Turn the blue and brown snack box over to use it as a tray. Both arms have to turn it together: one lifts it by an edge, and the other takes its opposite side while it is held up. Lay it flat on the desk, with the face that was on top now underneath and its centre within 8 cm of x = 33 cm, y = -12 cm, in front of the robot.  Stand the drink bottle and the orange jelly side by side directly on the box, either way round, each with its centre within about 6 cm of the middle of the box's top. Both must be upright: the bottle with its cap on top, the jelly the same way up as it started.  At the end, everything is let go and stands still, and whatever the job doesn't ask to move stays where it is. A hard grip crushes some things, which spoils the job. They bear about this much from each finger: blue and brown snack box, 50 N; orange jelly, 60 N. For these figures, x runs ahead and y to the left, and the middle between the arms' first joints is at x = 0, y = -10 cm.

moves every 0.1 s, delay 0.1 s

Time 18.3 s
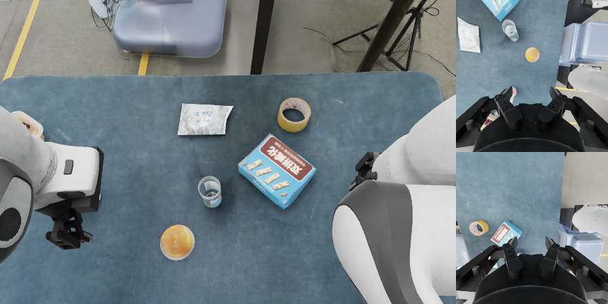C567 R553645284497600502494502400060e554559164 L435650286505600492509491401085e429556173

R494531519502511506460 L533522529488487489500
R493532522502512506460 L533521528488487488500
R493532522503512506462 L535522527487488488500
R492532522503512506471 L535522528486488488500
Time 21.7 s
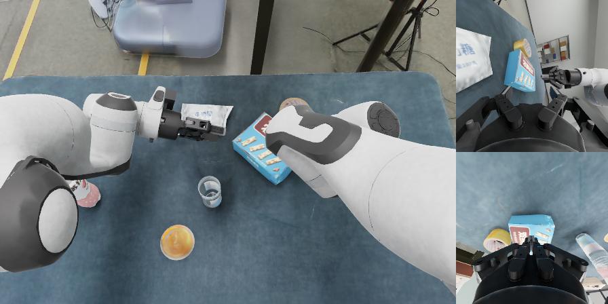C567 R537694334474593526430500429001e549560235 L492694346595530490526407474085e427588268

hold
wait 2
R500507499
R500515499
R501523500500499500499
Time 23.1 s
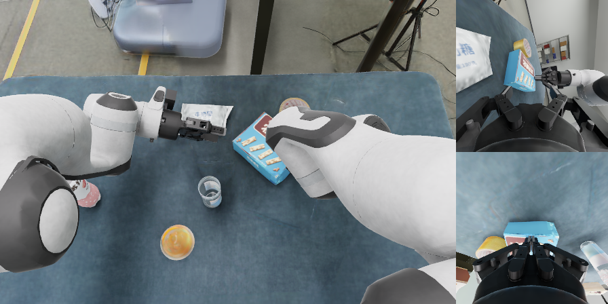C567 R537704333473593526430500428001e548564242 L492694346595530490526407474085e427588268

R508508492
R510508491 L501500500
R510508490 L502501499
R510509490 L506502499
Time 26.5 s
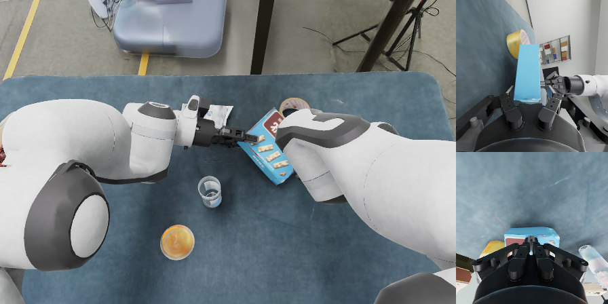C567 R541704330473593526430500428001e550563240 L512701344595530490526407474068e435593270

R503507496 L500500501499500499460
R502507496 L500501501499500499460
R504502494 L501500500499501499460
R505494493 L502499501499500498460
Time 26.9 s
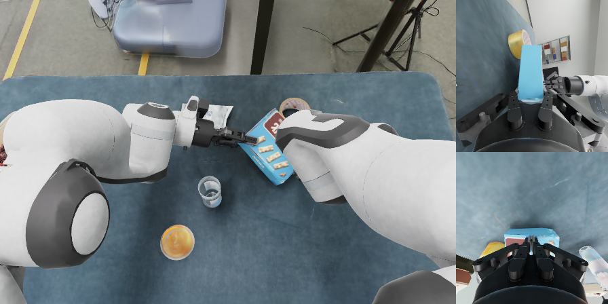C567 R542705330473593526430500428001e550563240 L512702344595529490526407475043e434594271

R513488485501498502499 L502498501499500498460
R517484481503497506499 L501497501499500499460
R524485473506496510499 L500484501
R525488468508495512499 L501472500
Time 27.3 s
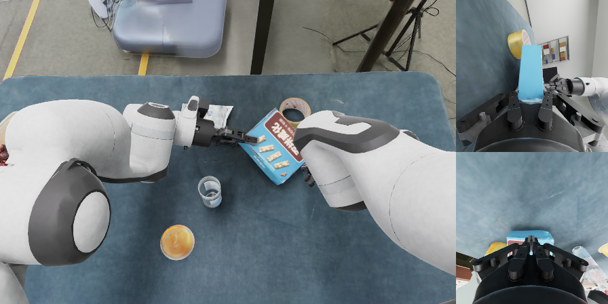C567 R548700324468591527432498426001e553560234 L512702345596528490525406476043e434594270

R519490465510495515499 L500458498499500500490
R514490466510494516499 L499454495497499501490
R511490467511493516499 L495460485489496504490
R511491467511493516499 L493467476482492507490
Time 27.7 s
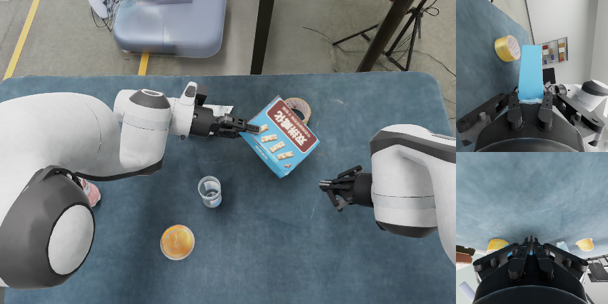C567 R555696310447577534440494420001e560556225 L512685344595528490526405481043e434584264

R508489468511494517499 L491478466477489510490
R507488468511493517499 L491481464473487511490
R501485470511493517499 L491483462471487512490
R498484471511493517499 L490483463471488512490
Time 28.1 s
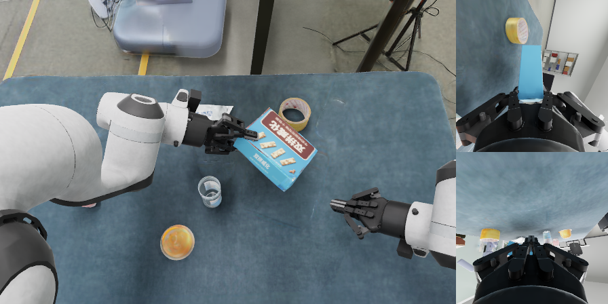C567 R559691296426555538450492414001e566556222 L509676330592538493539410521043e435569249

R493482473511493517499 L490484462471488512490
R490480475510493517499 L491485461471488512490
R487479478510493516499 L493488460471487513490
R485478479511493516499 L493488460471488513490
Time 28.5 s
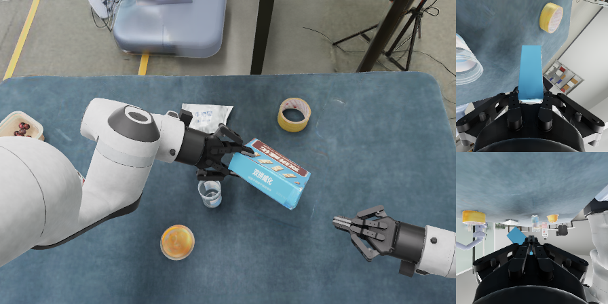C567 R555683285411528536461493408001e573558225 L505670314587549490543437564043e435559232

R486480482510494514499 L494489460471488512490
R489484484508495512499 L493489460471488512490
R493488490506497508499 L494491465475489510490
R495491493504498506499 L496491470479491509490
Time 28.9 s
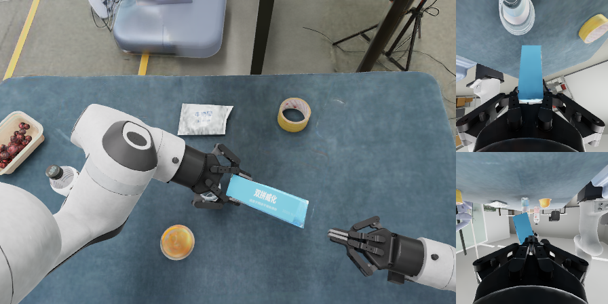C567 R550675277405506531469498405001e577561229 L503666297580557482536479591043e435554219

R498496497502499503499 L498494480485494506490
R499498499 L498496487491496504490
L499497495496498501490
L499498497
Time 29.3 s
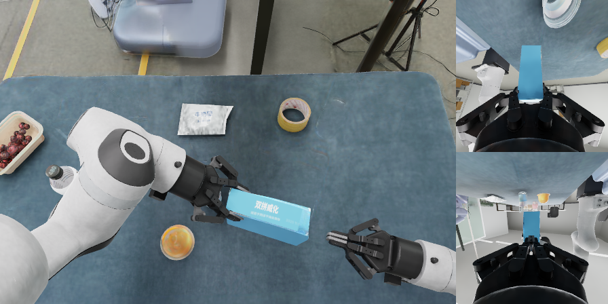C567 R549673276404501529471498404001e578561230 L502664289578559477529499596043e435553212

L500498500
hold
hold
hold
hold
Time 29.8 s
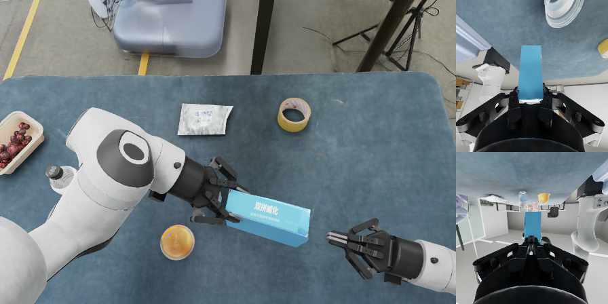C567 R549673276404501529471499404001e578561230 L502664289578559476529500596043e435552212

hold
R494500502500500500540
R487501503500501501540
R480501505500501500540
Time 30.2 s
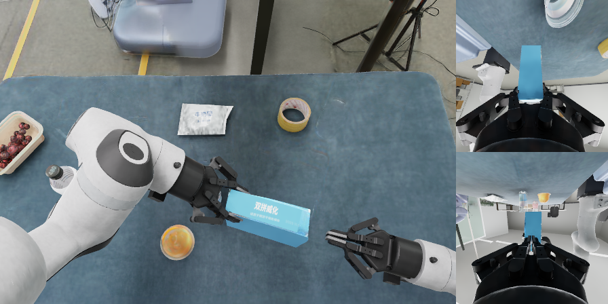C567 R547673276404500530470499405008e578561230 L502664289578558476529500596043e434552212

R479502505500501499540
R479501507500501499540
R478501507500501500540
R475502507500500500540
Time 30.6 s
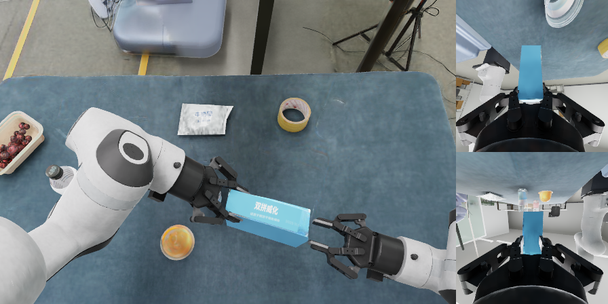C567 R539673279405500531469499405041e575560230 L502664289578558476529500596043e434552212

R474501509500500500535
R479501509500500499526
R483501506500501499518
R492500503500501499510
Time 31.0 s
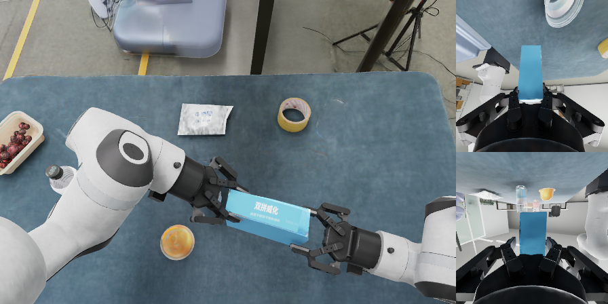C567 R529673282405500531469499405074e572560231 L502664289578558476529500596043e434552212

R497500500
hold
hold
hold
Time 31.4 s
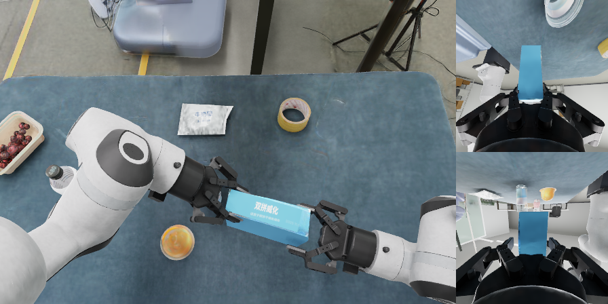C567 R528673282405500531469500405080e570559230 L502664289578558476529500596043e434552212

R500501499499500500460
R500501499499500500460
R500500500500499500460
R500500500500499500460
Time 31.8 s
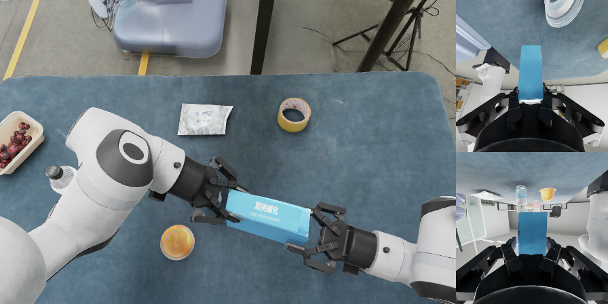C567 R528673282405501531468499405064e571559230 L502664289578558476529500596043e434552212

R500500500500500500460
R500500500500500501460
R500500500500500501460
R500500501500500500460
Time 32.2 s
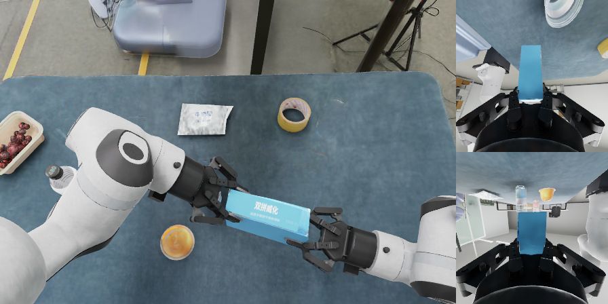C567 R528673282405500531469499405042e571559230 L502664289578558477529500596043e434552212

R500500501500500500460
R500500501500501500460
hold
L501500499500500500540
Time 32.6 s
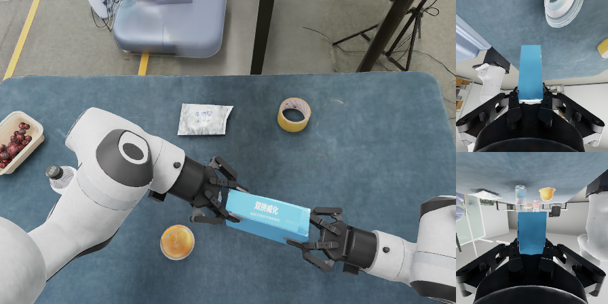C567 R528673282405500531469499405042e571560231 L502664289578558477529500596043e434552212

L500500499500500500540
L499499500500500500540
L496499500500500500535
L490494503500500500527
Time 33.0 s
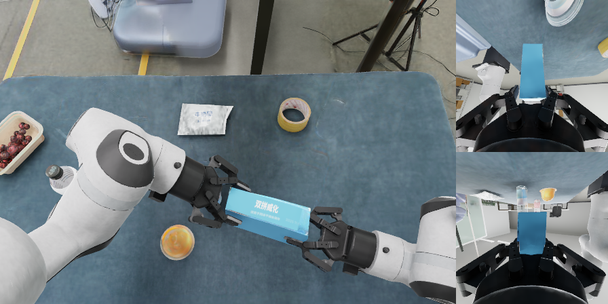C567 R528673282405500532468499405042e571560231 L502663289578558477529500596063e434552211

R499499499 L484490506500500501518
R499501497497499500490 L476483509500500501510
R498503496495499500490 L471479510
R495510490485498500490 L465482510500499502500
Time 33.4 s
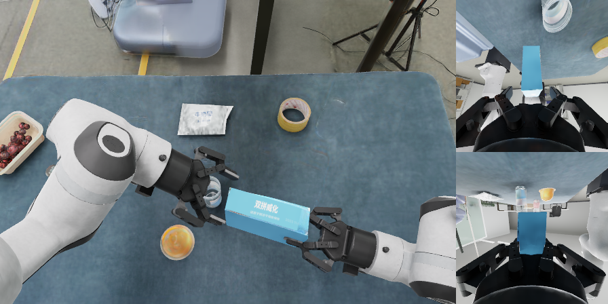C567 R528674282405501531469496405042e570559230 L496658291578558477528500596085e433552209

R491516485475498500490 L463486510500499503500
R488520482468497499490 L462494509501498505500
R487520482465497499490 L461499509501497506500
R487522487464497499490 L461502508501496507500
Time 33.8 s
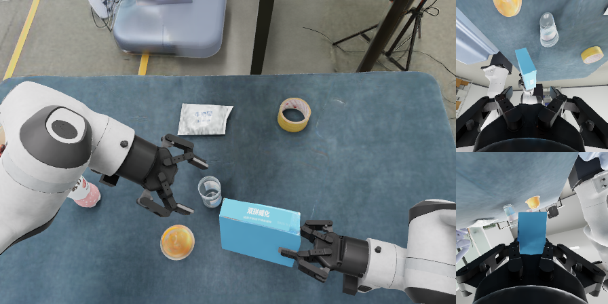C567 R524681275404513525471460413043e568558229 L480653295576562480526500597085e431552205

R487522492464497499490 L462502508501496507500
R485521501464497500490 L461502508501496508500
R484520508463496500490 L461501509501496508500
R484519516464496500490 L461501509501496507500
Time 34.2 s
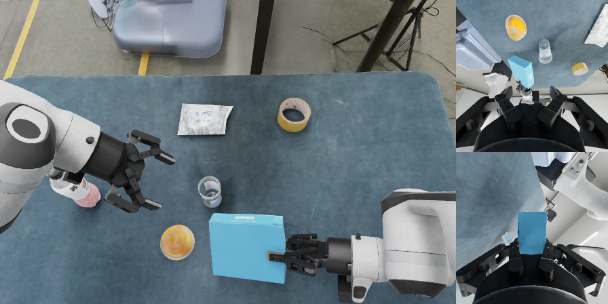C567 R518690273404526510473420446043e564559232 L464653298570570485519502598085e430551202

R485517519465497500490 L462501509501496507500
R488514518471498500490 L465502507501496506500
R491513513476497500490 L470501507501497506500
R495514508485498500490 L477502505500498505500
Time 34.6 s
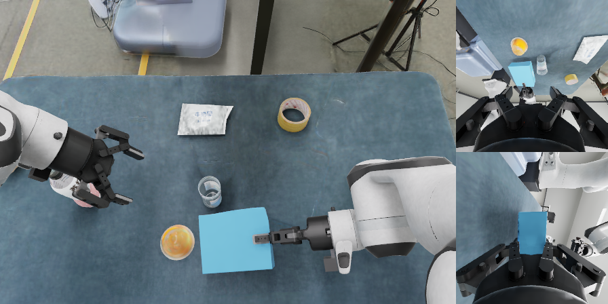C567 R512696279404528493473405488043e562565243 L450653300565575490513502599085e429551201

R498515505493499500490 L481502505500498504500
R500515500 L487502504
R500513500 L489502503500499502500
R500507501 L495501502
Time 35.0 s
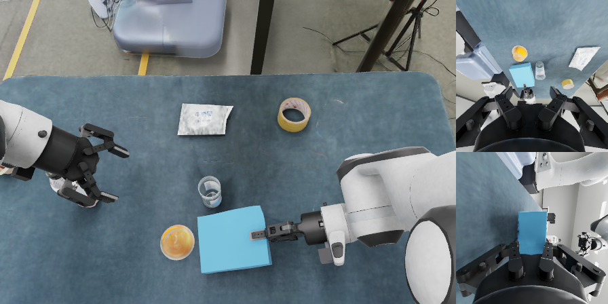C567 R511702280405528489472404498043e562570250 L443653301562578492510502599085e428551201

R499503501 L498501502
L498501502
L498502501
L498502501
L498502501
L498501502
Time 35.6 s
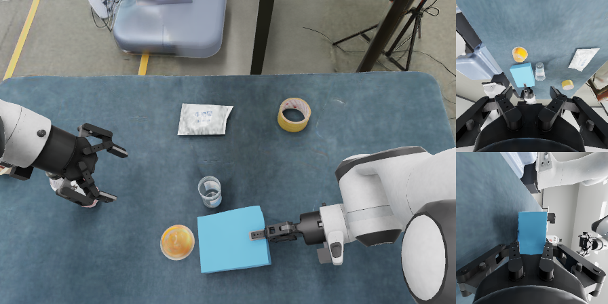C567 R510703281405528489472404498043e562571251 L443653301561579492510503599085e428551201

hold
hold
hold
hold
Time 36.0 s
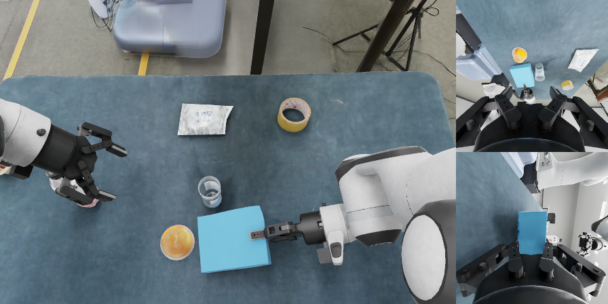C567 R510703281405528489472404498043e562571251 L442653302561579492510503599085e428551202

R501500500500500500540
R501500500500500500540
R500499500500500500540
R500499500500500500536
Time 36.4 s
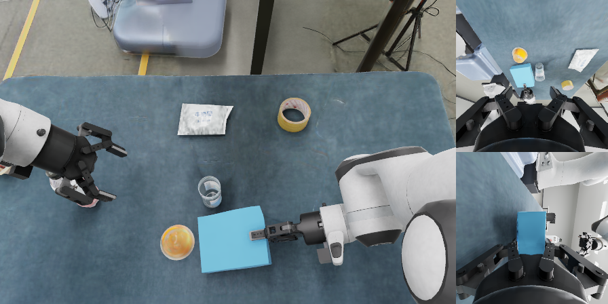C567 R510703281405528489472404498053e562571251 L442653302561579492510503599085e428551202

R502501500500500496528
R504503500500500493519
R505503500501500490511 L499500500
R505503500501500490500 L498500500
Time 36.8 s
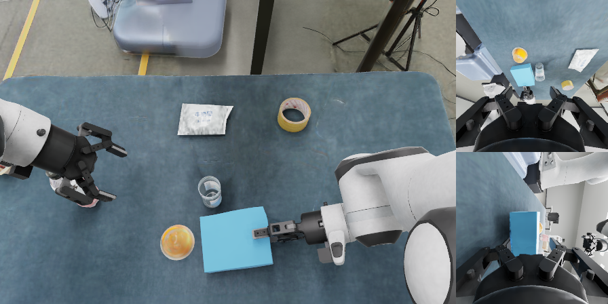C567 R512704281406534490466406497084e562569249 L442653302561579492510503599085e428551202

R509503500500500492500 L495501501501500501500
R511502500500500495500 L492501501501499502500
R513498500500500495500 L487501503501498503500
R513493500500500494500 L483501503500498503500
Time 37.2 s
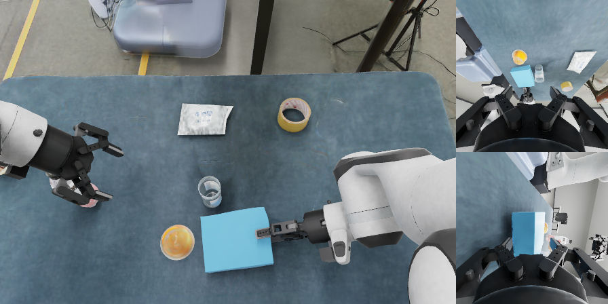C567 R515705281410543490457410496085e560565244 L439654302560580493509502600085e428551202

R507485499502497490500 L478501504500497504500
R502482498504494488500 L476502505500497504500
R482482494509487487500 L474503505501497505500
R469484491513481488500 L473503505501497505500
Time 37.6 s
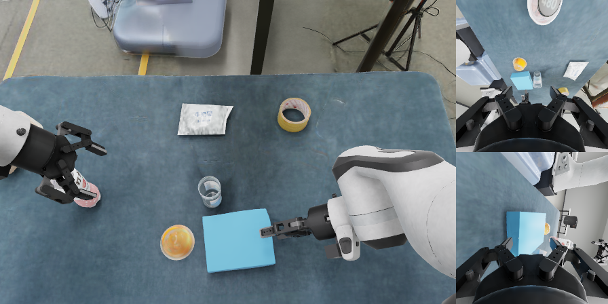C567 R517698281418556488446417487085e557559232 L430655303555583495505502600085e428551202

R462488490515477487500 L473502505501496505500
R464487491515477487500 L473502506501496505500
R465488494516478487500 L473503506501497505500
R464491495516478487500 L473503506500497505500
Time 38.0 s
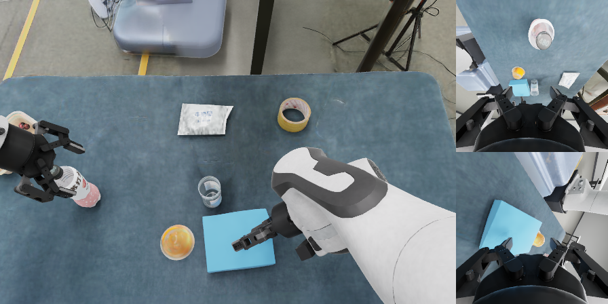C567 R502692277435573478444434450085e550554218 L418656305549587499500501600085e427551203

R462497498516477487500 L473503506500497505500
R462500501516477487500 L473502506501497505500
R462505506516477487500 L477502505501497504500
R462508507516477487500 L479502504501497504500
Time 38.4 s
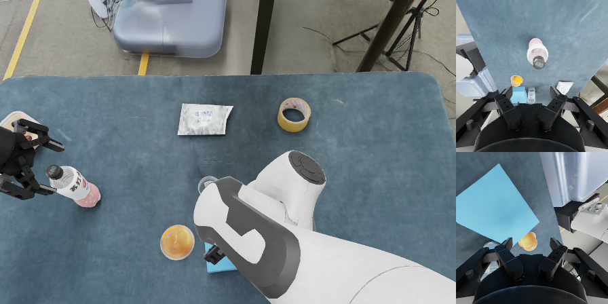C567 R486690276457588480458461418085e545553212 L407657307543590501496501600085e425552206

R462513510516478487500 L483502504500497503500
R463514512516478487500 L484502504500498503500
R468513511514481488500 L488501503500499502500
R472511511512484490500 L490500503501499502500
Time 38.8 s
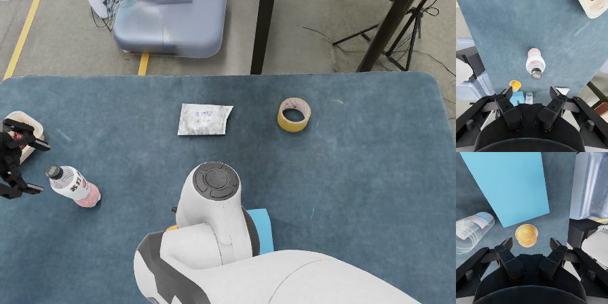C567 R470695278478597491485488402085e538555218 L400658308539592503492500600085e424552207

R482508508508489493500 L494500501
R489505506505494496500 L495501501
R496502504502497498500
R498501502
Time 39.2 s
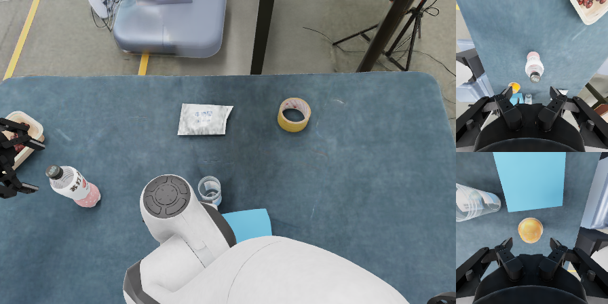C567 R463698280487599499500499400085e534558224 L398658308538593504492500600085e424552207

hold
hold
hold
hold
hold
